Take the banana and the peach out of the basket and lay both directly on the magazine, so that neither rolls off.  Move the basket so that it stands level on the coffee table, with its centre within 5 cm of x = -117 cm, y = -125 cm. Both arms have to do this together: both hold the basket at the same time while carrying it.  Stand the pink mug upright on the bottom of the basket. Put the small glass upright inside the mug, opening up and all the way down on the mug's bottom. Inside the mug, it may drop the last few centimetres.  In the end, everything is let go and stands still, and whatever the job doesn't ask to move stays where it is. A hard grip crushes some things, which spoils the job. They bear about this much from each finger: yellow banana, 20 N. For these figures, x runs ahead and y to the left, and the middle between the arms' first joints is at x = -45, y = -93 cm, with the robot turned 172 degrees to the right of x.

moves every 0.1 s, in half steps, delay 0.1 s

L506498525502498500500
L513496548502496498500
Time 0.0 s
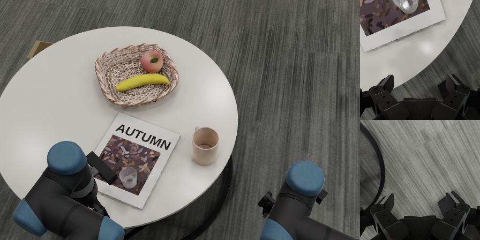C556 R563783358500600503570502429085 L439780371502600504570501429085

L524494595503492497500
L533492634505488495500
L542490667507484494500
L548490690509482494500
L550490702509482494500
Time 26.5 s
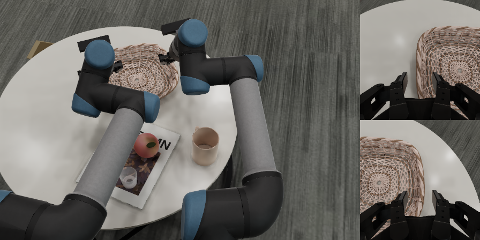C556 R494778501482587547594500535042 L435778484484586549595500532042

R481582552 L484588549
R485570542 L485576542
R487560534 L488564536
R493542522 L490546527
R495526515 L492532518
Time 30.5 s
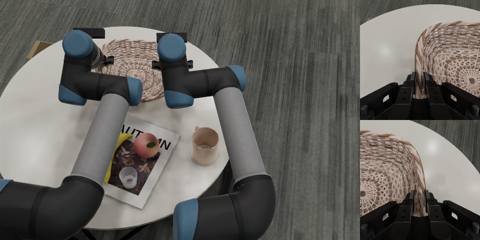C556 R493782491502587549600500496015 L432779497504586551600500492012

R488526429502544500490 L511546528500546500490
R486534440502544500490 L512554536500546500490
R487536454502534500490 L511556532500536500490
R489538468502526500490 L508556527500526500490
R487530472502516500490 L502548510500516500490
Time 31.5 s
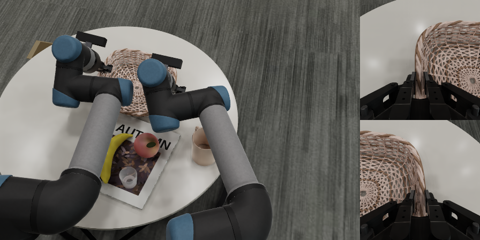C556 R490791478515587548596500471015 L433790500517585549594500467013

R483498471 L488508476
R487498478 L490506482
R491496486500500500527 L493506489498500500530
R491496490500500500527 L494504493498500500530
R494496493500500500527 L497504495498500500530
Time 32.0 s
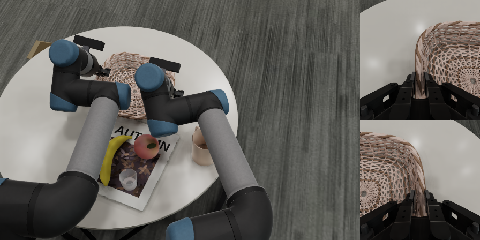C556 R489791475515587548596500471015 L432790498517585549594500467013

R494496493500500500527 L497504497498500500530
R497496497500500500520 L497504497500500500518
R500496498500500500505 L498502498
R502496502
R502498502
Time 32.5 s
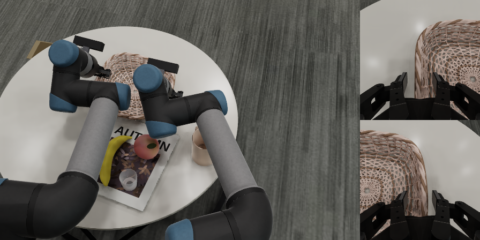C556 R488791474514587548596500471042 L432790497517586548594500467042

R503498503
R503498503
R503498503
R503500503
hold
hold
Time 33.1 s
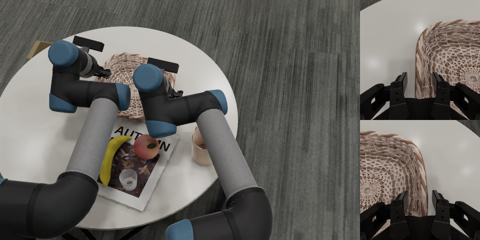C556 R488790475515587548596500471042 L432790497517586549594500467042

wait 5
R500478500 L500480500
R500452500 L500458500
R505406493492502502500 L512432489493498504500
R509368486487504505500 L526414478485498506500
R541368447479504507500 L553414453479496507500
R572380410477506509500 L577422431475496508500
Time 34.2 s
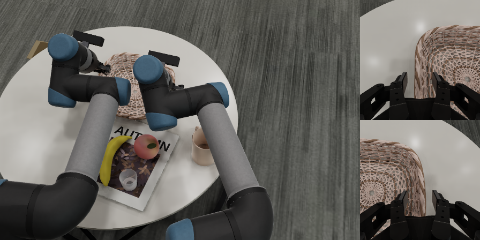C556 R489780474514588544595500470042 L433782496516588546595500467042

R601412376477506509506 L602438409475496508500
R620438353479504509506 L619452393477496507500
R631462339479504509507 L629464384479496507500
R636478333479504507507 L634472379479496507500
R639488329479504507500 L636478377477496507500
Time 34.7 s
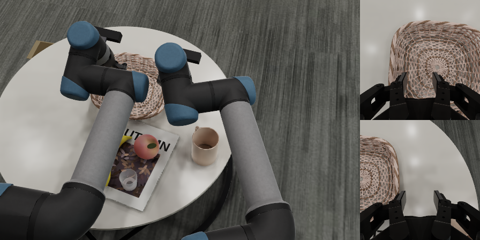C556 R505769455511593534595500468048 L450774482512593535595499469042

R639494329479504507500 L636482377477496507500
R639496327477504509500 L636482377475496508500
R639498327477504509500 L635484375475496508500
R639498327477504509506 L635484375475496508496
R639500327477504509506 L635484375475496508500
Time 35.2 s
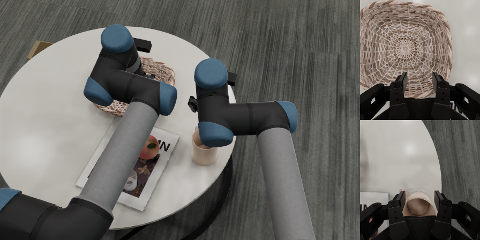C556 R527769431508597523594500466049 L470770463508597524596499472042

R637500327477506509507 L637484374475496508495
R637500327477506509507 L637484374475498508490
R637500327479504507500 L636482377475498508500
R637500327481504506500 L636482377475498508500
R630504335483504506500 L627482385477496507500
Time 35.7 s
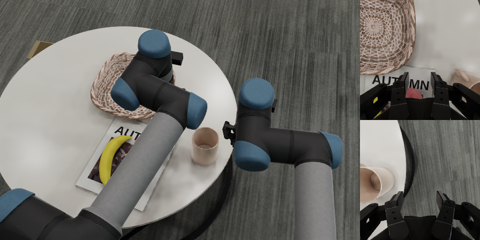C556 R548769406504599511593500463055 L491768445504599511596499473032

R625508340483504506500 L619482393479496507500
R601514368483504506505 L597486412483496506500
R578518394481504508505 L578488429485498506500
R549516429487502505505 L553494453491498504500
R529512456491502504505 L534498470493500504500
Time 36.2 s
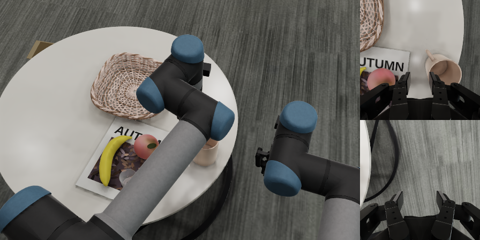C556 R565770386501600502592500461060 L506765431501600502597499475032

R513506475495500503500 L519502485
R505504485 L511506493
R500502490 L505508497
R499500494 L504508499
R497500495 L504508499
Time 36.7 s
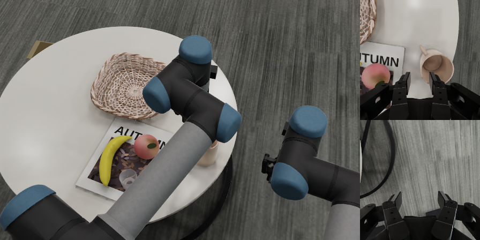C556 R566771383500600500592500461060 L508765429500600500597500475032

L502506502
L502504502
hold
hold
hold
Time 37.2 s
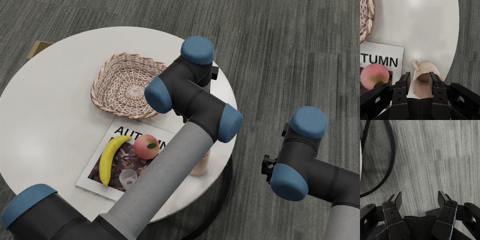C556 R566771383500600500592500461060 L508766429500600500597500475032

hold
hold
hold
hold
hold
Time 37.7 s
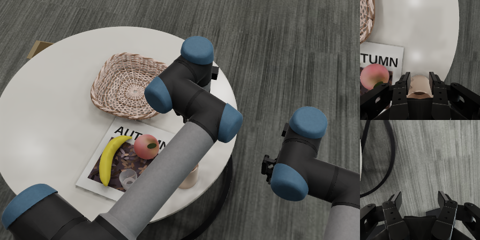C556 R566771383500600500592500461060 L508766429500600500597500475032

hold
L500500482
L502500463
L506502427
L509504395
L509506377
L511508368
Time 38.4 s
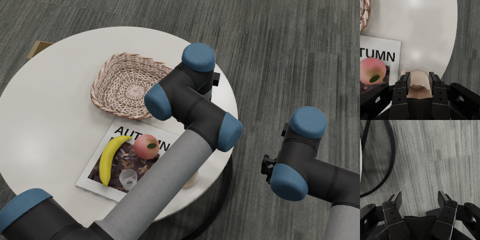C556 R566771383500600500592500461060 L509766420500600500597500475032

L508506383
L506506402
L503504434
L501502459
L499502478
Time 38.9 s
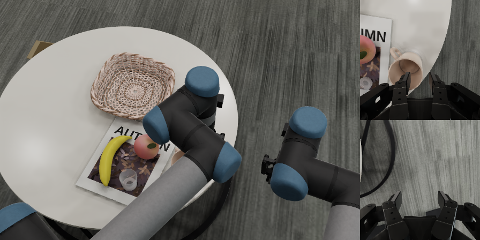C556 R566771383500600500592500461060 L511767406500600500597500475032

L499500488
L499500494
hold
hold
hold
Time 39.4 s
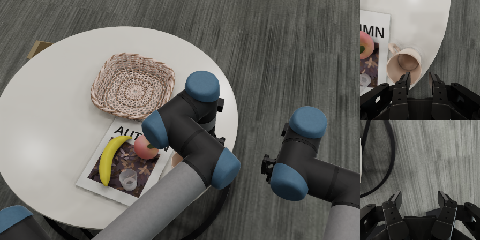C556 R566771383500600500592500461060 L510767404500600500597500475032

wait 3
L500524502
L500548498
L500572498
L499588496
L499584496
L499576496
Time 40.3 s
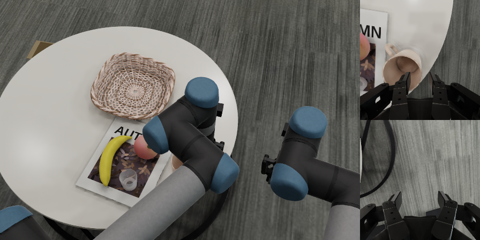C556 R566771383500600500592500461060 L511775404500600500597500475032

L499554496
L499534496
L499520496
L499510496
L500504498
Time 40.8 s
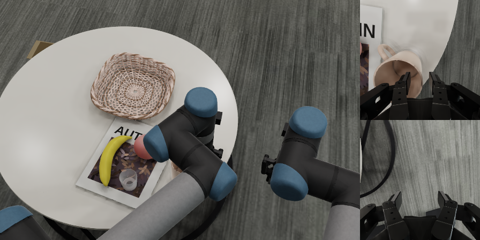C556 R566771383500600500592500461060 L510782404500600500597500475032

hold
hold
L500496500
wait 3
L500496500502500500468
L500496500502500500468
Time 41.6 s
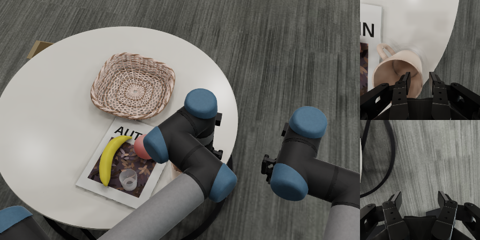C556 R566771383500600500592500461060 L510782404500600500597500475032

L500498500502500500468
L500500500500500500469
L500502500500500500485
L500502500500500500493
L500502500500500500493
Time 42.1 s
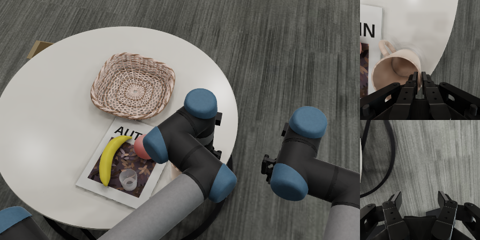C556 R566771383500600500592500461060 L510781404500600500597500475007

L500476500500500500493
L500450500
L497404507
L492362512
L467358555
L443370593
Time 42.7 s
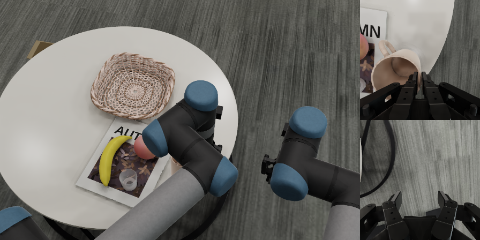C556 R566771383500600500592500461060 L510770405500600500597500475007

L419404631
L403436660
L392462674
L386480684
L383492689
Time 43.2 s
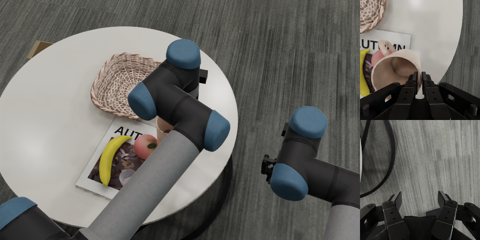C556 R566771383500600500592500461060 L497757426500600501597500475007

L383498689
L382504691
L381508689
L383524687
L384540684
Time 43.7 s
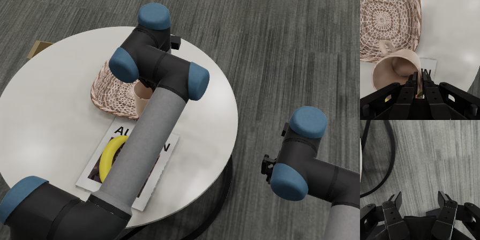C556 R566771383500600500592500461060 L480757454500600501597500475007

L405582649
L427620613
L453626572
L472622541
L485602522
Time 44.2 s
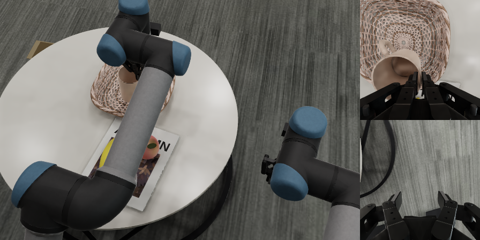C556 R566771383500600500592500461060 L469770473500600501597500475007

L490582510
L495552505
L496530501
L496512501500500500523
L496502501500500500523
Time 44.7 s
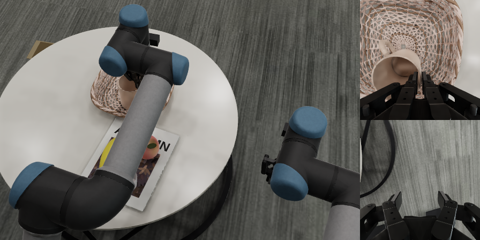C556 R566771383500600500592500461060 L468781474500600500597500475007

L496498501500500500523
L496498501500500500523
L498498500500500500511
hold
hold
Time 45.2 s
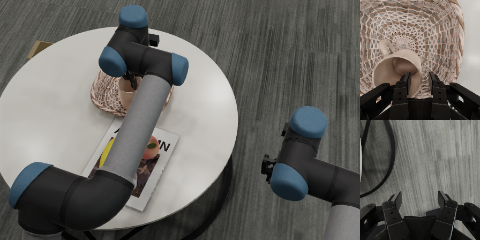C556 R566771383500600500592500461060 L468780474500600500597500475030

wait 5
L500476500
L500452500
L498430472500500500510
L493418442500500500510
L488440394500500500516
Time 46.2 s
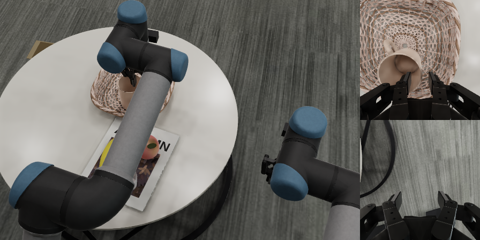C556 R566771383500600500592500461060 L467774473500600500597500475031

L485462352500500500515
L482488322500500500511
L479508302500500500511
L477520292500500500512
L476528288500500500511
